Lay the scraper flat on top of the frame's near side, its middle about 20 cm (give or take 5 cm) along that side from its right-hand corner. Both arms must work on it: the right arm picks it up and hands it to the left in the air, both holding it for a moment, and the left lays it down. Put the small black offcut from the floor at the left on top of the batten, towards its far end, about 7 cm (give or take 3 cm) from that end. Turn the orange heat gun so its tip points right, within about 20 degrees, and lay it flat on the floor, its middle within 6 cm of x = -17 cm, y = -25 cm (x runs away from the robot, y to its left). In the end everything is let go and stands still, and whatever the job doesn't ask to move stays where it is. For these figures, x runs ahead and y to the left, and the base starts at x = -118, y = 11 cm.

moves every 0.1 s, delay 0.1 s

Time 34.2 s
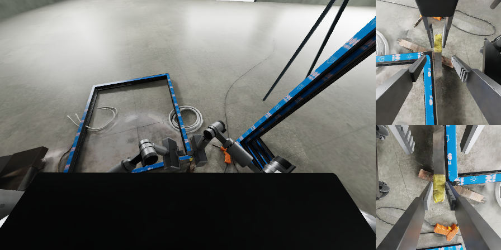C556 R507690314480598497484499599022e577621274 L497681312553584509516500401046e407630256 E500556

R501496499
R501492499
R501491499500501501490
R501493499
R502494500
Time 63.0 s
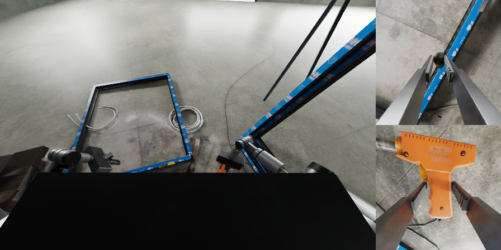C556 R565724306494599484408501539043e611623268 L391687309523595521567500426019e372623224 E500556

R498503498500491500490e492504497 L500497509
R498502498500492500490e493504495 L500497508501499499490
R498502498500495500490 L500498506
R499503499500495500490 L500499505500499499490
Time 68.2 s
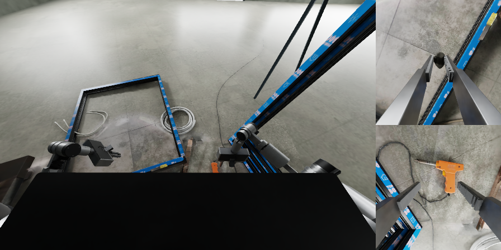C556 R563701306500599483400500503067e614623272 L390686319524594525571500430019e373627231 E500556

B506483482
B506482482
B507482482
B507482482
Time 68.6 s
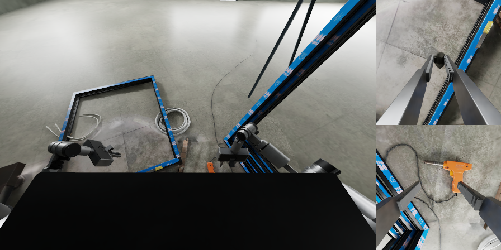C556 R565700302500599483400500504067e616622268 L392685315524594525571500430019e375626227 E500556

B507482482
B507483482
B507483482
B507483482
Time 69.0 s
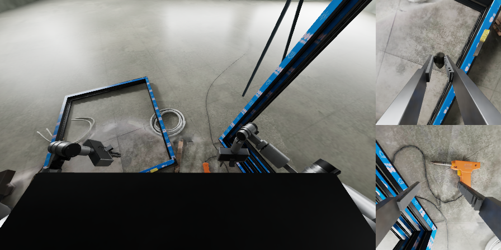C556 R564700306500599483400500504067e615622272 L391685320524594525571500430019e374626231 E500556

B507483482
B507482482
B507482482
B507482482
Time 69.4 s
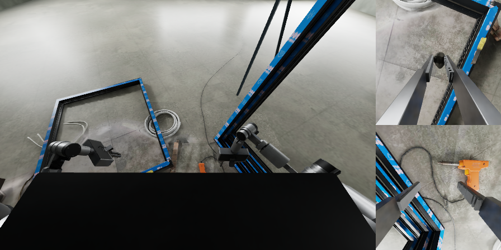C556 R563697305499599483400500504067e614619271 L390683320525594525571500429019e372623232 E500556

B507483482
B507483482
B507483482
B507483482
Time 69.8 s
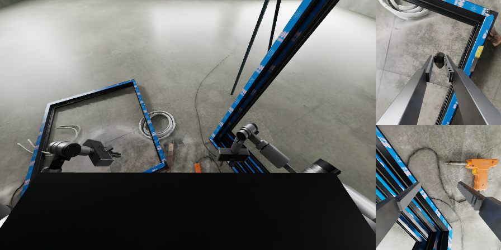C555 R563699304499599483400500506067e613621269 L391684322525594525570500428019e371625234 E500556

B505487487
B503492492
hold
hold
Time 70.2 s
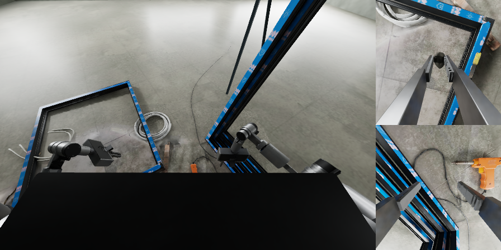C556 R561701305500599483400500501067e613623272 L388686315524594526573500431019e373627226 E500556

hold
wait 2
L502502501500498500490e502501501
L509507504499497499490e504503504
L517514509497495497490e505504511
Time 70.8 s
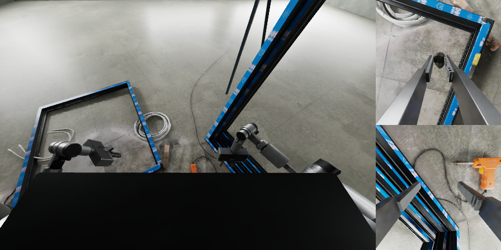C556 R561701305500599483400500501067e613623272 L389687315524594525574500433019e373627227 E500556

L525519514496493496490e508505517
L533523517496492497490e510505521
L541526519495491497490e512505524
L546526520495491498490e515505528
